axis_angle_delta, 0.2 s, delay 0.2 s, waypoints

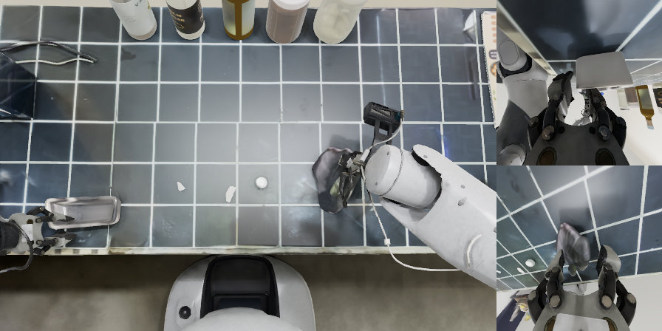R 406 -247 74, 22 0 -98, -30 -95 -7, 63. L 272 384 35, 9 -57 -82, 99 9 5, 22. Camera 301 2 857, 13 -2 -99, 0 -100 2

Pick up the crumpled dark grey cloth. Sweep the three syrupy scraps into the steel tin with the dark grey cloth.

right position: -0.2 0.0 0.0; rotation: -0.67 0.47 0.57 0.2; gripper: 0.0
left rotation: -0.07 0.90 -0.44 0.1; gripper: 0.0
